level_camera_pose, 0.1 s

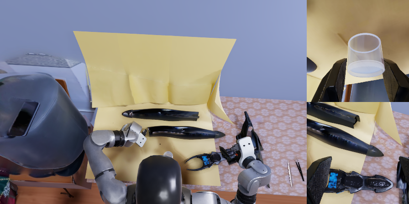R 313 871 234, -28 60 75, 94 2 33, 82. L -133 1017 319, -35 92 17, -48 -2 -87, 41. Camera 1053, 1 90 44, 100 -1 0
R578718309472560575594502533082 L467754330465592517452498413041

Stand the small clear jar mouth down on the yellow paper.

L467755332460589524447499415028
